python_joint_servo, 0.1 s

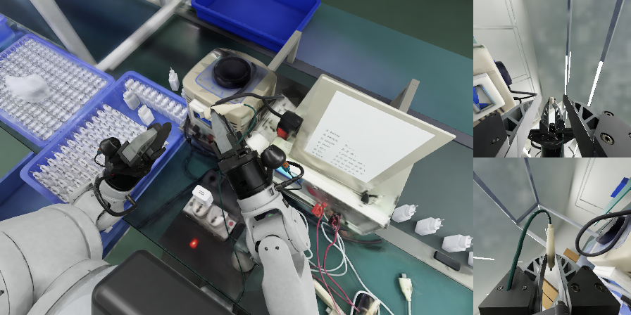R joints -90 -76 48 -125 75 13 4, 327 165 382, 43 81 39, 61 6 -79, 14. L joints 144 -83 -117 -128 -94 25 -55, 264 251 338, 76 -33 56, -61 -7 79, 43. Camera 120 -14 763, 36 23 -91, 54 -84 0
right.servo_j([-1.563, -1.324, 0.840, -2.183, 1.314, 0.233, 0.078])
right.gripper.move(0.014)
left.servo_j([2.521, -1.454, -2.034, -2.241, -1.646, 0.435, -0.957])
left.gripper.move(0.043)

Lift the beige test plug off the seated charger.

right.servo_j([-1.564, -1.324, 0.839, -2.182, 1.312, 0.233, 0.076])
right.gripper.move(0.000)
left.servo_j([2.530, -1.439, -2.051, -2.236, -1.634, 0.434, -0.952])
left.gripper.move(0.044)
